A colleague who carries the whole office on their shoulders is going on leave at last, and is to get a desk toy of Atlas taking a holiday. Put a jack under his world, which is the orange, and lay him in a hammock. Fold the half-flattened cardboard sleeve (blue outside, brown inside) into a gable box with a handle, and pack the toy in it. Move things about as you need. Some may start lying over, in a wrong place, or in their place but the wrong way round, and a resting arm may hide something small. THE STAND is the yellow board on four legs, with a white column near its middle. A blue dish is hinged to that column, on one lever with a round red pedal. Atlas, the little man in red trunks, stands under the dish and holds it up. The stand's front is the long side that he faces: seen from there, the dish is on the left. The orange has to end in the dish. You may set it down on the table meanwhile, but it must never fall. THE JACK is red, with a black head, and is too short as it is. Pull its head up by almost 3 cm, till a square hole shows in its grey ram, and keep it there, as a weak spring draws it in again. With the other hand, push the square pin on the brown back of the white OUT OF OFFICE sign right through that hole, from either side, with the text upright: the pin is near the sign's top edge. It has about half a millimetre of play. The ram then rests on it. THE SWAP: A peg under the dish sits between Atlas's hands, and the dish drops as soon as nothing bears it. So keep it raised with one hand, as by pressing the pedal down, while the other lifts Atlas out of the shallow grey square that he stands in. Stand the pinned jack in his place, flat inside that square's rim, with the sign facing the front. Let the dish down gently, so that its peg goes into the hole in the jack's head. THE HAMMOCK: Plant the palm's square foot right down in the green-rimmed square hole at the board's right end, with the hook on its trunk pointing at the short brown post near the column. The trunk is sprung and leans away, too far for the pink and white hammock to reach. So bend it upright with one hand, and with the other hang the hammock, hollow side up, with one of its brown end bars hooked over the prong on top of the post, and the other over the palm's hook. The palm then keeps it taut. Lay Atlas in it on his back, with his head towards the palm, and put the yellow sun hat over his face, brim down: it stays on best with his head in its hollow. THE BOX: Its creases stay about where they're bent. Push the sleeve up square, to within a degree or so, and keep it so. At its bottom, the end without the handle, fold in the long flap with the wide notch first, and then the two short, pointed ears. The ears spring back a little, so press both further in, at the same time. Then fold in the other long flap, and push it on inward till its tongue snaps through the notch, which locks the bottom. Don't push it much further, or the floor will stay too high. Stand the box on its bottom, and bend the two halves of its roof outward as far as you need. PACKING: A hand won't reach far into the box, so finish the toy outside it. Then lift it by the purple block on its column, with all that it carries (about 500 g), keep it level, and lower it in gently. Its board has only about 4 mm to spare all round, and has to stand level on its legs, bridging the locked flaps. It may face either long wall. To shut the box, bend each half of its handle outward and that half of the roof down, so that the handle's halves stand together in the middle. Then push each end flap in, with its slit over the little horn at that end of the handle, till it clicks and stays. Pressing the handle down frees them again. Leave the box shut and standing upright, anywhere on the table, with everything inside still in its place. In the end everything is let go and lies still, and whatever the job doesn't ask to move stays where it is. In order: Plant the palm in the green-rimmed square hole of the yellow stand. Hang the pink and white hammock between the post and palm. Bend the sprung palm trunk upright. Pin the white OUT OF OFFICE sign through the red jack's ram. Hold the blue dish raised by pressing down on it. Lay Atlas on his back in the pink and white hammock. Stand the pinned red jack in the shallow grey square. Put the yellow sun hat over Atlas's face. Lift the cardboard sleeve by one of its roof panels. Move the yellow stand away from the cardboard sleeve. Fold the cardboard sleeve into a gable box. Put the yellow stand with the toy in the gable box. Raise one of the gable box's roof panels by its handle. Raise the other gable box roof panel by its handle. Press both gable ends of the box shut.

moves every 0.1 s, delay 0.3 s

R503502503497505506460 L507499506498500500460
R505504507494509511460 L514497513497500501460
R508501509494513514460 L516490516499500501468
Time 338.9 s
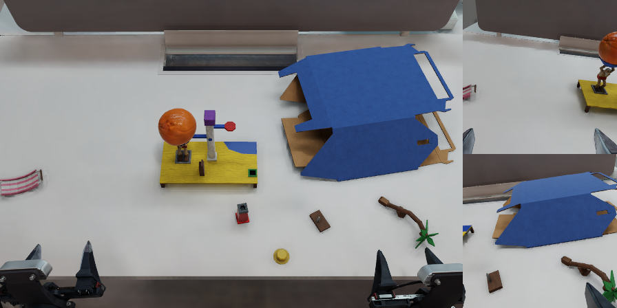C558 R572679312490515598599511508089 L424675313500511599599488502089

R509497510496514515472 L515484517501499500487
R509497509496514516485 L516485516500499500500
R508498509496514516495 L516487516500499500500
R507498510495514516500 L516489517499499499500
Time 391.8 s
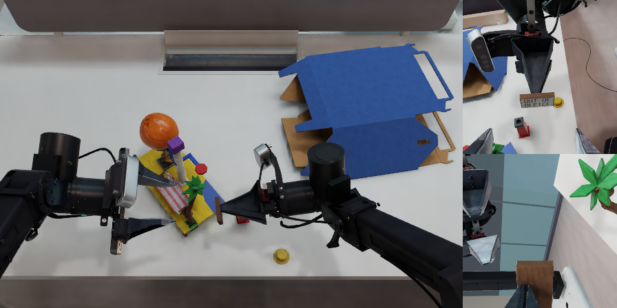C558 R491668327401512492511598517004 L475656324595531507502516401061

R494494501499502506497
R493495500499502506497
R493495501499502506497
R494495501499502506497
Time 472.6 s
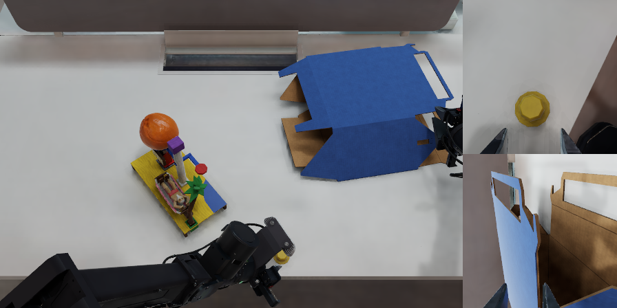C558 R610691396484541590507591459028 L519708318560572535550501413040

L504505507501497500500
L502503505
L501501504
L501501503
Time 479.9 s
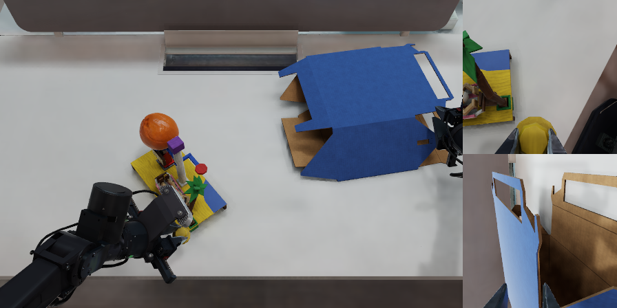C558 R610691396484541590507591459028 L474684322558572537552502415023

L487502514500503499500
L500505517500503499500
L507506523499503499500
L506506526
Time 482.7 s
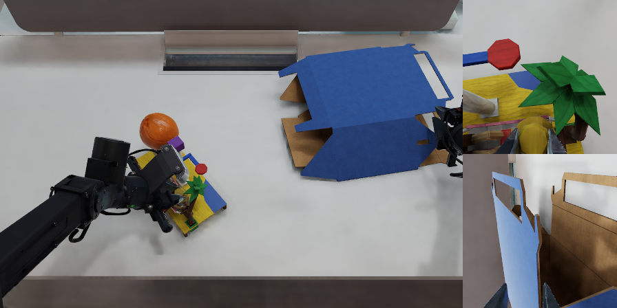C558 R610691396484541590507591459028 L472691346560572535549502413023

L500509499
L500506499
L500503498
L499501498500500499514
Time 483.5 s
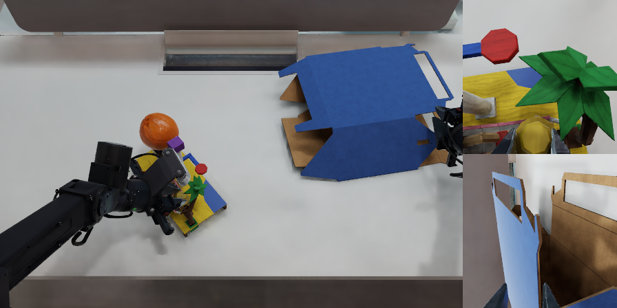C558 R610691396484541590507591459028 L472694346560572535549502413033

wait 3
L494492496
L488485493
L484482490
L485483489
L492489491
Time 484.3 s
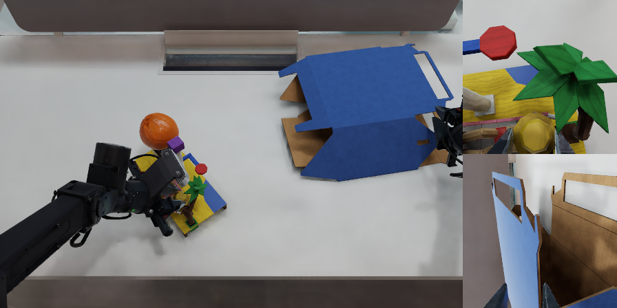C558 R610691396484541590507591459028 L471693345559572536549503413033

L498495495
L502499498
L502498499
L502498499
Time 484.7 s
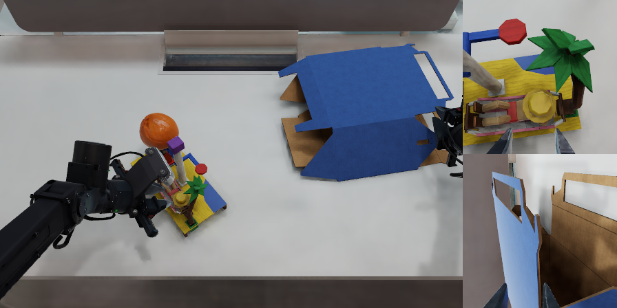C558 R610691396484541590507591459028 L466688342559572536550503413033

L502498499
L502498499
L502499499
L502498499
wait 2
L500478505501499497510
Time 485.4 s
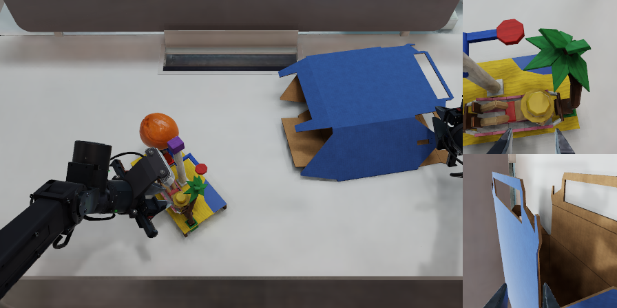C558 R610691396484541590507591459028 L466688342559572536550502413033

L498456510502497496510
L495446520504493492505
L493451526503491490500
L495473522501493492500
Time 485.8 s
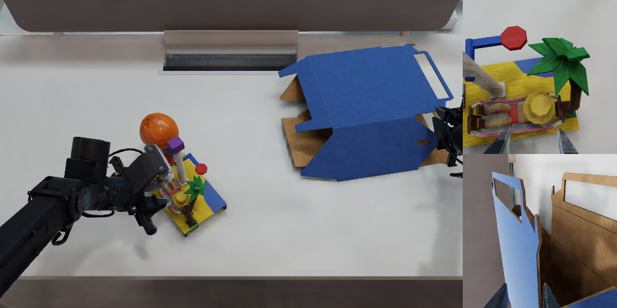C558 R610691396484541590507591459028 L465680345560570538551504414041

L500491514500496495500
L503501508499497497500
L503499509500498497500
L503498510501498498500
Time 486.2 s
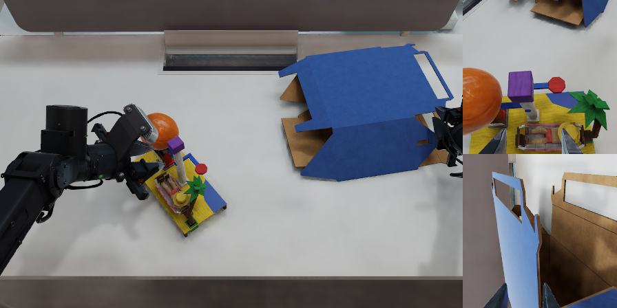C558 R610691396484541590507591459028 L463667353562563547558503419042

L503498509501498498500
L503497509501498498500
L501498507
L501500504
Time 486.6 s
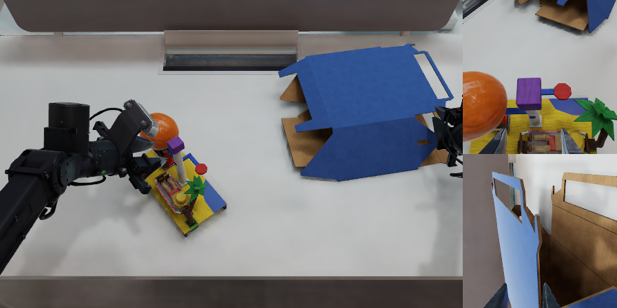C558 R610691396484541590507591459028 L464666355563561548560502420042

L500500503
L500500503
L500501503
L500501502
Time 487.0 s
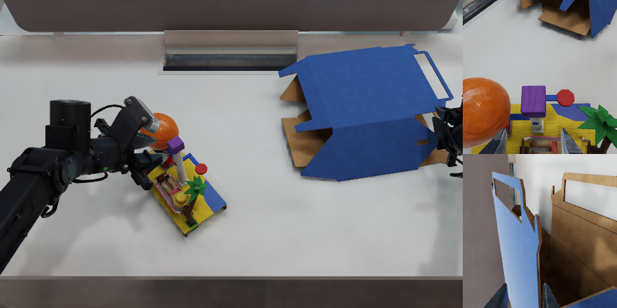C558 R610691396484541590507591459028 L464666357563560549561501421042

L500500502
L500500502
L500500502
L500500502
L500500502
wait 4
R498506511
R496511523
R494513522
R495511516
R499506509
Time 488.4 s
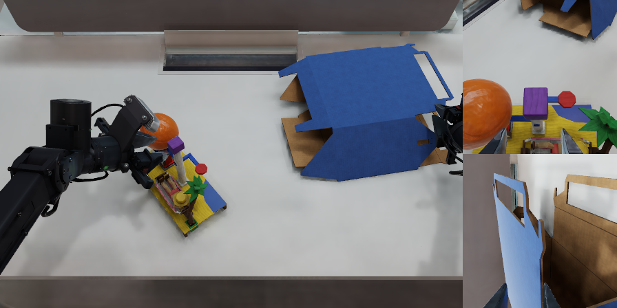C558 R610692399484541590508591460028 L464666357563560550561501421042

R500504506
R500500502501497493492
R500498500502494486492
R500496499503492481500
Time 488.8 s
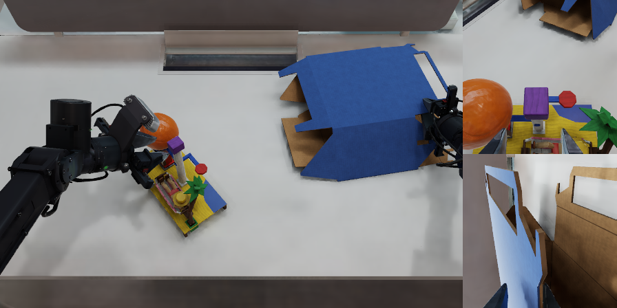C558 R607695406483541590508591460028 L464666357563560550561501421042

R499493500503492480500
R498490500503492480500
R498488499504492479500
R498486500505492479500
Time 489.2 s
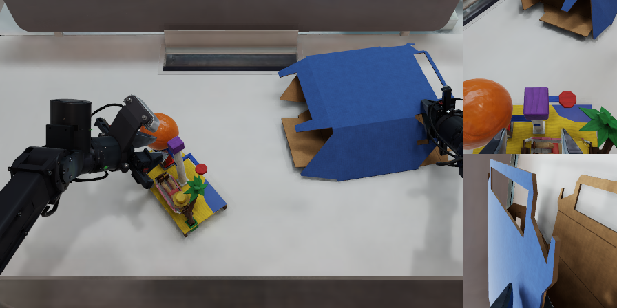C558 R607696406483541589525590463020 L464666357563560550561501421042

R499487500505492479500
R498489499504492479494
R496489499504492479494
R495489499504491479500 L508506505
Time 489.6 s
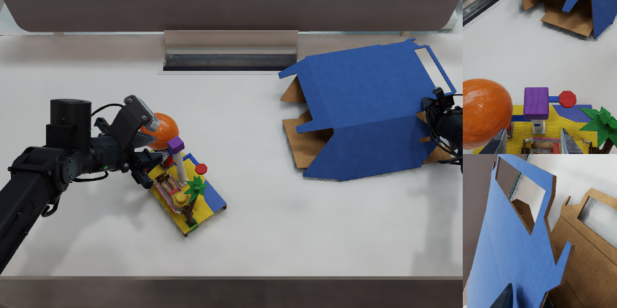C558 R607693405484541590552581472020 L464666357563560550561501421042

R495491498503492481500 L514511510
R496494498502494487500 L512510508
R495494498502494486495 L509507507
R495494498502493485495 L508506508
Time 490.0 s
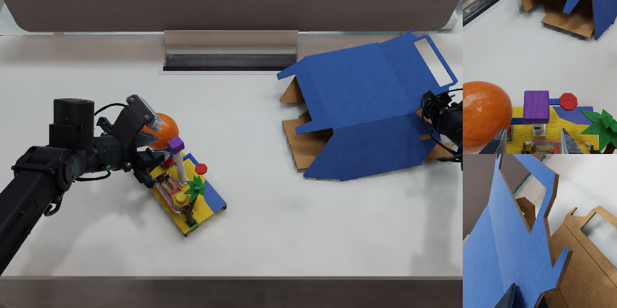C558 R606690405484541590571568481015 L466667358563560550561501421042

R495494499502495488500 L506505506
R495494499503494486500 L505503503
R494493498503493483500 L504501503
R493492498504491480500 L502501502
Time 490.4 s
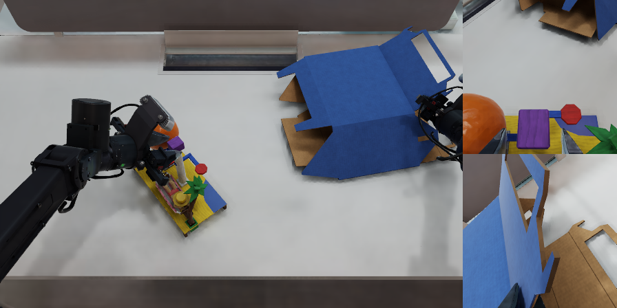C558 R605689405484541590582556489011 L470671361563560549561501421042

R492492499504491480500
R492494498504491480490 L500499501500500499460
R492495498504492480490 L500500501500500499460
R494494498504492479500 L501500500500500499473
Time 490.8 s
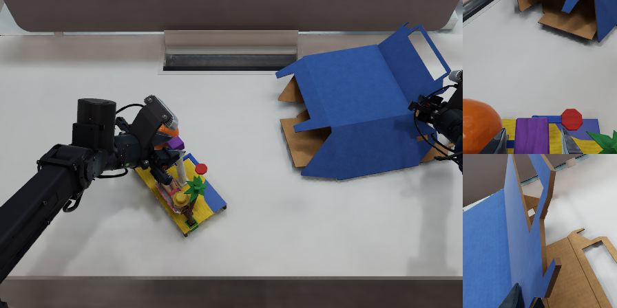C558 R603688405484541590594535500011 L471672362563560550561501421042

R494496498503492479500 L501499499500500499479
R496496498502495487500 L501499500500500499479
R498496499501497494500 L500500500500500499479
R499497499 L500500499
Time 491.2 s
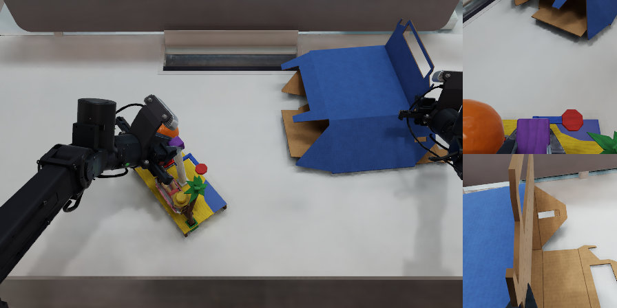C558 R601687405484541590598514511003 L471672362563560550561501421022

R499497499 L501499499
R498497499
R498497499
R499497499
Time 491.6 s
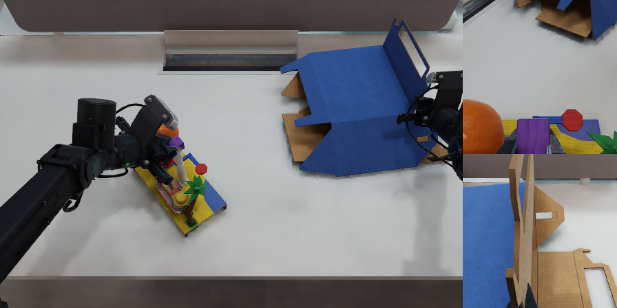C558 R600687405485541590599506514003 L471672362563560550561501421022

R499497499
R498497499
R498497499
R499497499
R499497499
R498497499
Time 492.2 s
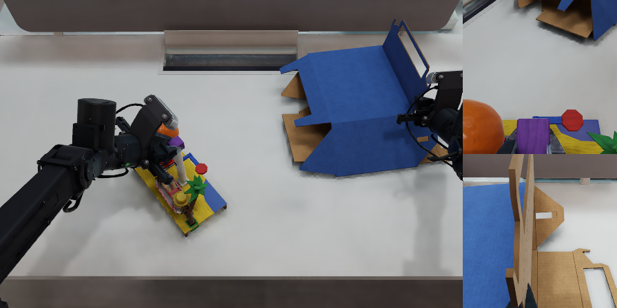C558 R600687405485541590599506514003 L471672362563560550562501421022

R498497499
R499497499
R493489497502500494498 L503493501502502499490
R487481496504500489498 L505486502504503497490
R483475497505500486498 L504472501505503497490
R483475498505500485498 L504457501506503496490
R489482498503501489498 L504457502507503497490
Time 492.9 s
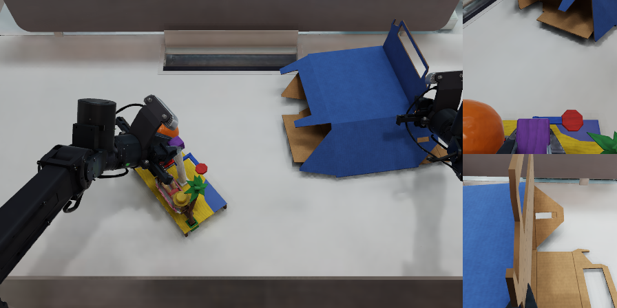C558 R599685404486541590599502514003 L471672362563560550562501421022

R489483498502501489498 L488464503508500498490
R486482497502501488498 L472475502507497499490
R489484497502501490498 L471482502506496500490
R487484497502500490498 L471485502506496500490
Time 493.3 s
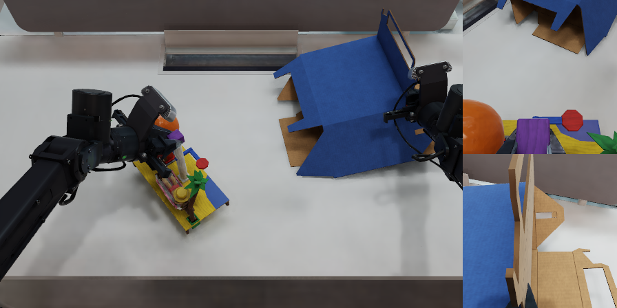C558 R593678403492539592598485515003 L471664362565558549561499421022

R486485497502501489498 L470486500506497500490
R488485497502501489498 L471486500506497500490
R492489498502500493498 L468486501507497501490
R499495499 L467486501507497500490
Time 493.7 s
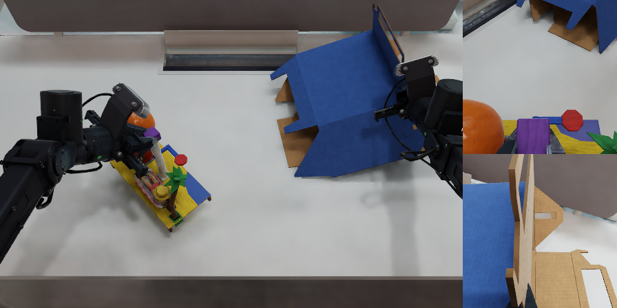C558 R587672402498538593594470514003 L458662360560558554568498427022

R501498499 L471486500507498500490
R509505499500501506498 L471487500507498501490
R515513500499500512498 L469486500507498500490
R516514501499500513498 L472486500506498500490
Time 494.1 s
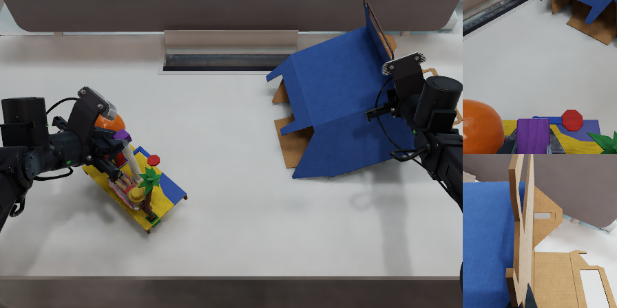C558 R583670402499537593592465515003 L444662360554559560575499433022

R510516499499499514498 L470487500506497501490
R504516497499498515498 L469487499506498501490
R500514497500497514498 L471487500507498501490
R490516492499496513498 L470487500507498502490
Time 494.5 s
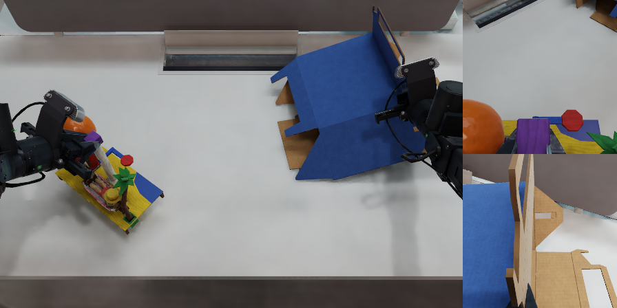C558 R590675401495539592596478515003 L431662358550559564579499439022

R481517488498494512498 L469486500507498501490
R479514489498494511498 L472486500506498501490
R474506488500494508498 L471486501506498501490
R470500486501495506498 L469487502506498501490
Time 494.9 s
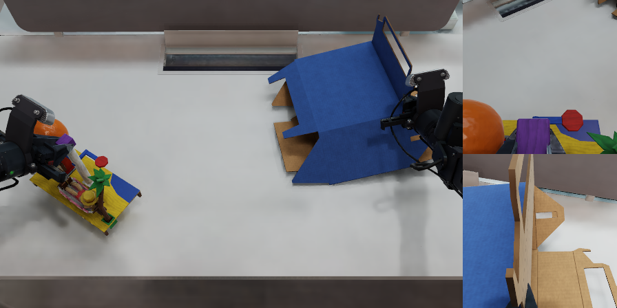C558 R590681399487539591598492517003 L420663357545559567584499445022

R471497488501495504498 L470488502506499502490
R470497488501494503498 L469488502506498502490
R470498486501495503498 L468487501506498501490
R472498487501495502498 L471487501506499501490
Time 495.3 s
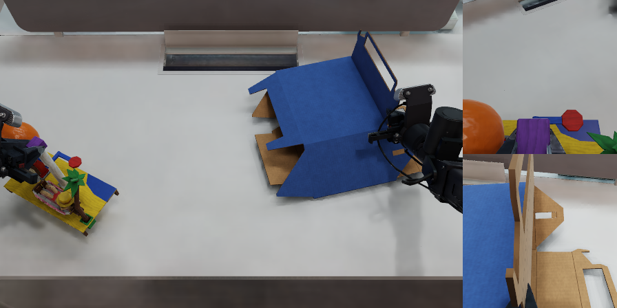C558 R581686394478540589597501523003 L407662355539559571588499452022

R470497486501495502498 L474493502506499502490
R468498484501495502498 L478498503506500502490
R473498488501496502498 L484497504506501502490
R473498488500496502498 L492499504506503502490
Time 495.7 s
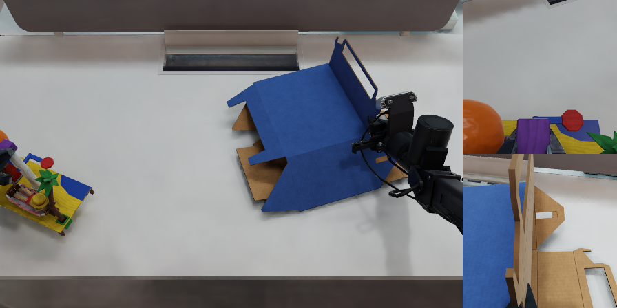C558 R570686388472540587595504530003 L394663354533559574591499459022

R471498486500496502498 L500502505506504502490
R476498488501497502498 L502501505506504501490
R477499489501497502498 L502497505506504501490
R480499490500498501498 L501493506507504502490
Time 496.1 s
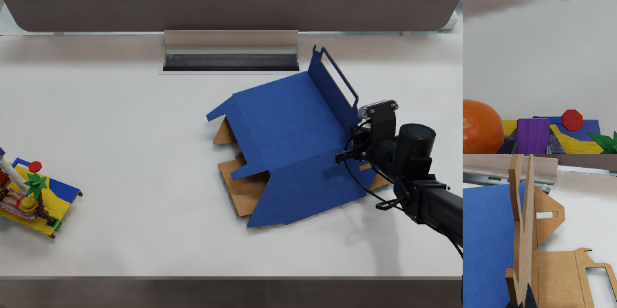C558 R559686383466540585593505535003 L388666353531559575593500462022

R482498491500498501498 L501492506507504502490
R484499492 L502492505506504502490
R488500494500499501498 L502492505506504501490
R494501497 L501494504504503501490
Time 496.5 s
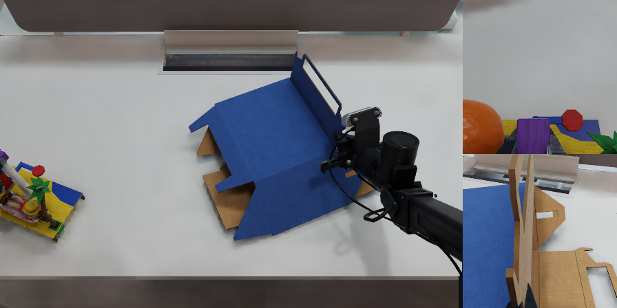C558 R549686378461539583591506540003 L388670354531559575592500462022

R498502498 L500496503503502502490
R500503499 L500497502503502502490
R500503500 L499499502502501502490
R500502500 L497500501501501502490
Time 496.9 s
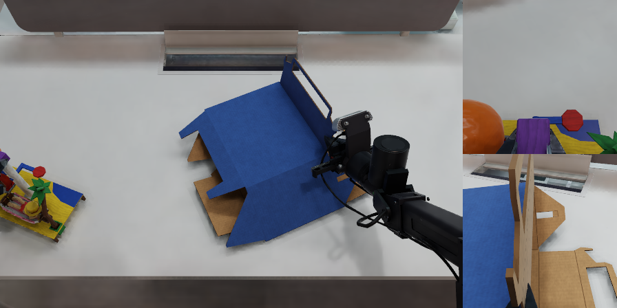C558 R546687377460539583591507541003 L388671353531559575592499462022

L497502500499500502490
L497502500499500502521
L497502501500500502521
L496501501500500502516
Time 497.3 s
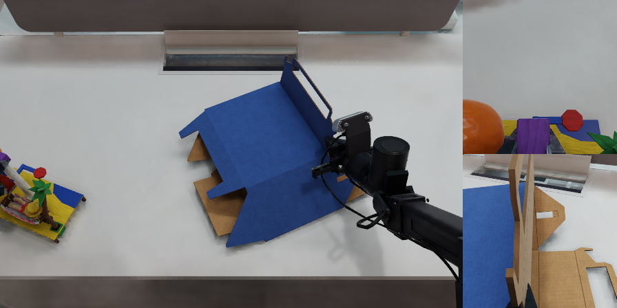C558 R546687377460539583591507541003 L388671353531559574592499462022

L497501500
L497502500
L497502500
L497502500
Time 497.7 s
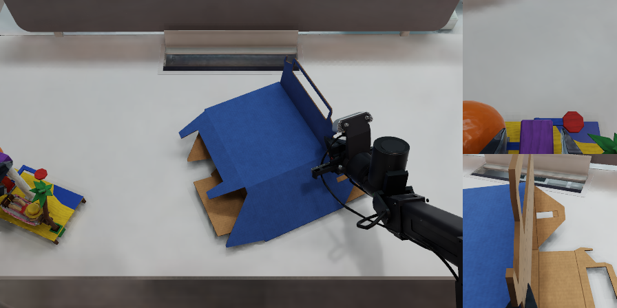C558 R546687376460539583591507541003 L388671354531559575592500461041

L497502500
L497502500
L498503499
L498503499
L499502499
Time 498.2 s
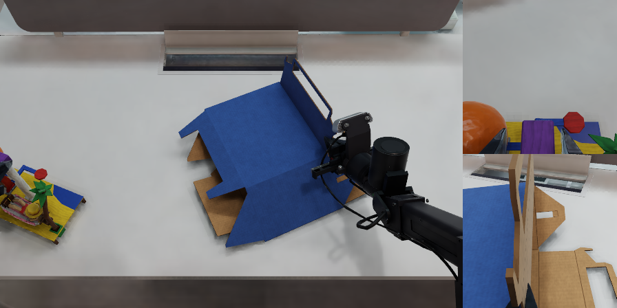C558 R546687376460539583591507541003 L388671354531559575592501461041

L499502499
L499502499
L499502499
L499502500
L499502500
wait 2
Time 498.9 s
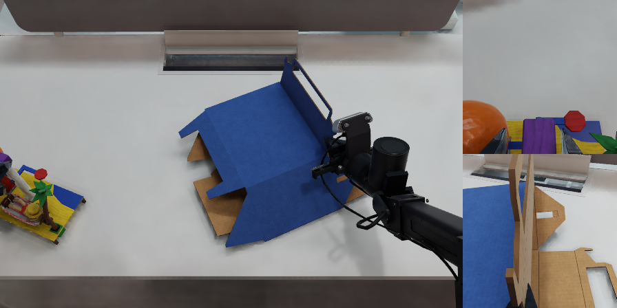C558 R547687376460539583591507541003 L388671354531559574592501461041

L494493488
L489484477
L490479475
L512482481502500499460
L531489484502499499460
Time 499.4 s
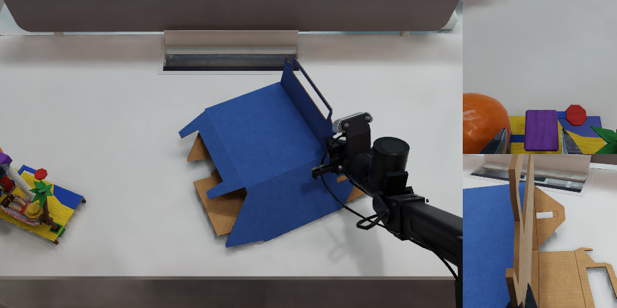C558 R547687376460539583591507541003 L384670349529561574593500463041

L538491486502498499473
L521493493502498500493
L520498495501497499500
L528503494501496499500
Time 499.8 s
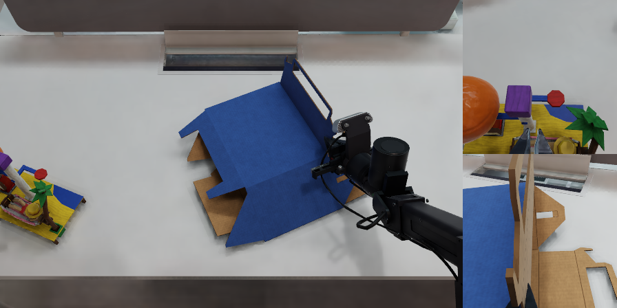C558 R547687376460539583591507541003 L393665342529559575593501463000

L537501494502495499500
L522498498502496500500
L520500499502495499500
L527504497502495499500
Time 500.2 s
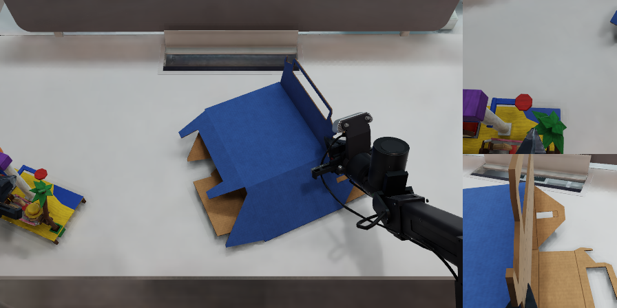C558 R547687376460539583591507541003 L402665340527559576594501465000

L536504496502495499500
L521500499502496500500
L520501499502495499500
L527504498503495499500
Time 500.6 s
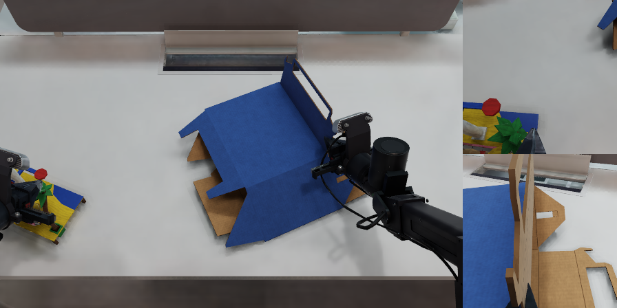C558 R547687376460539583591507541003 L414667338525558578595502469000

L535504497503495499500
L520500500503495499500
L519501500503494499500
L527503499503494499500
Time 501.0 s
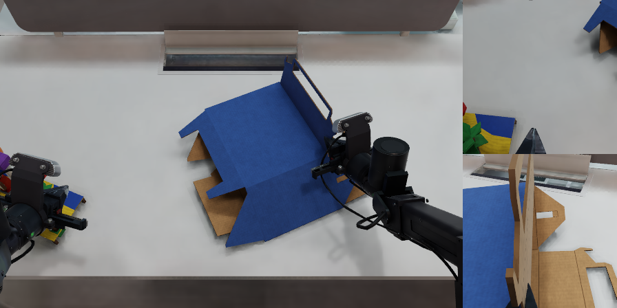C558 R547687376460539583591507541003 L427669337522556580596502472000

L534505498503494499500
L520501500503494499500
L519501501503494498500
L527502500503494498500
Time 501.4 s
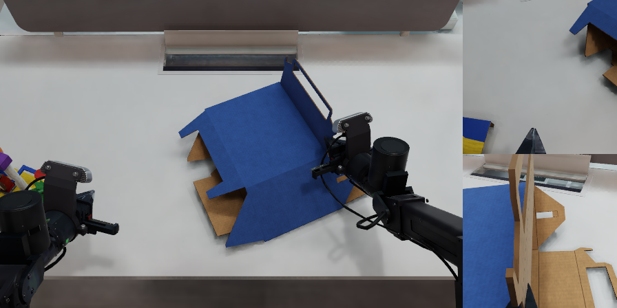C558 R547687376460539583591507541003 L436671336519555581597503475000

L534505498503494498500
L520503500502494499500
L519503501503493498500
L527504500503493498500
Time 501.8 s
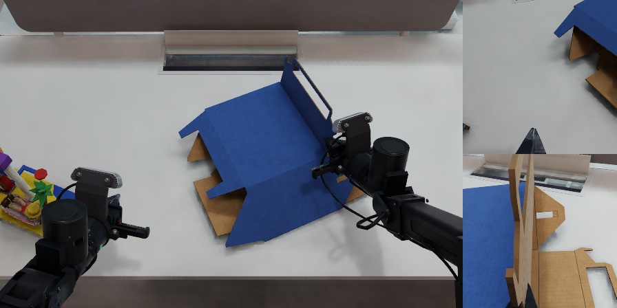C558 R547687376460539583591507541003 L450674334516554583598503479000

L534505499503494498500
L520502501503494498500
L520500502504494498500
L527501501504494498500
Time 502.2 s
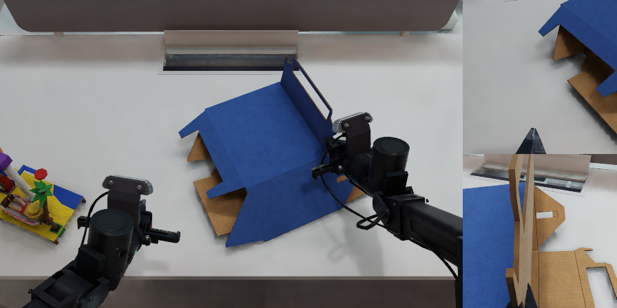C558 R547687376460539583591507541003 L460678334512553584599504483000

L534504499503494498500
L521501501503494497500
L520501501504494497500
L527502501504493498500
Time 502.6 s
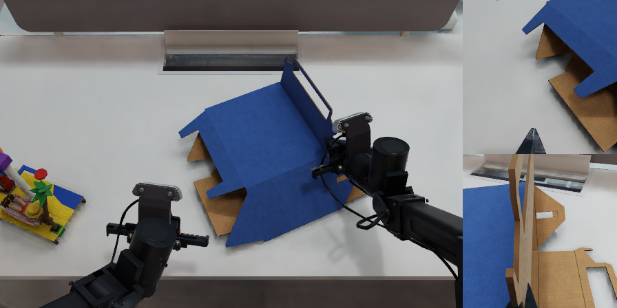C558 R547687376460539583591507541003 L469680333509552585599504487000

L535505499503494498500
L521502500503494498500
L520503500503494498500
L526504500503494498500
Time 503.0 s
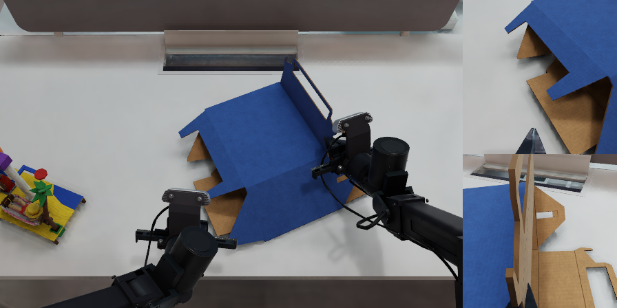C558 R547687376460539583591507541003 L480682333506550586600504491000

L533508498503494498500
L519505499503495499500
L519505500503494499500
L526505501503493499500
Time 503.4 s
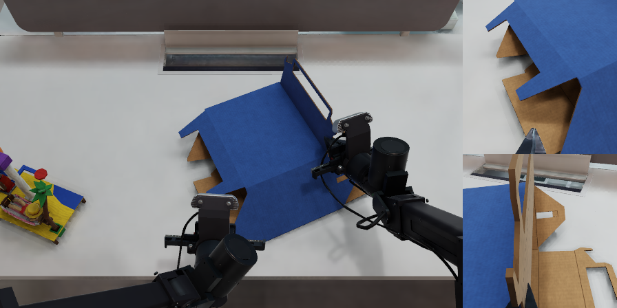C558 R547687376460539583591507541003 L492685333503548588600503495000

L532509498503494499500
L518506498502495500500
L518506499502495500500
L525506500503494500500
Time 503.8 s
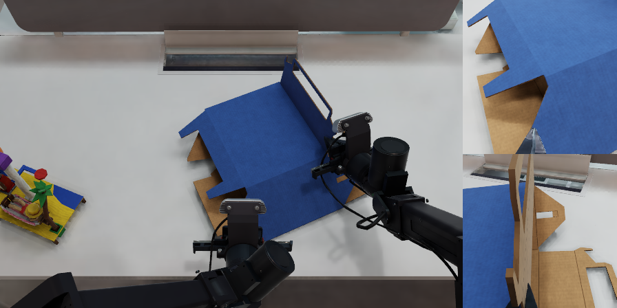C558 R547687376460539583591507541003 L503689333499546589600502500000

L531511498503494500500
L518507497503495500500
L516506499503495500500
L524507501504494500500
